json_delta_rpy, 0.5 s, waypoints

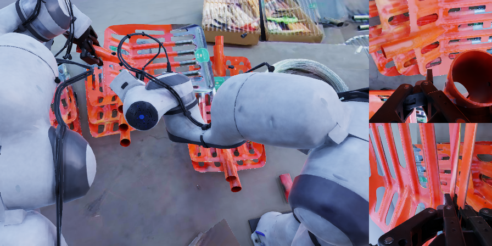R 549 82 242, 72 5 -70, -69 19 -70, 4. L 675 201 281, 2 -23 -97, 100 -6 3, 54. Camera 65 18 940, 41 -8 -91, -19 -98 0

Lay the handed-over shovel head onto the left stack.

{"right": {"position": {"x": -0.1, "y": 0.3, "z": 0.1}, "rotation": {"roll": 0.0, "pitch": -0.1, "yaw": 0.1}, "grip": 0.00}, "left": {"position": {"x": 0.4, "y": 0.8, "z": 0.5}, "rotation": {"roll": 0.2, "pitch": 0.0, "yaw": -0.1}, "grip": 0.17}}
